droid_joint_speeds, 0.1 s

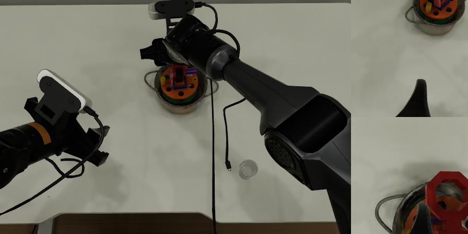R joints 40 133 -107 -18 47 39, 450 3 147, 42 7 -91, 17 -98 1, 61. L joints -30 63 -32 -5 21 10, 244 156 247, 53 -39 -75, -59 -81 0, 58. Camera 6 -3 885, 37 1 -93, 3 -100 0

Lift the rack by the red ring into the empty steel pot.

[-0.01, -0.01, 0.02, 0.00, -0.01, 0.00, 0.38, 0.00, 0.00, 0.00, 0.00, 0.00, 0.00, 0.41]
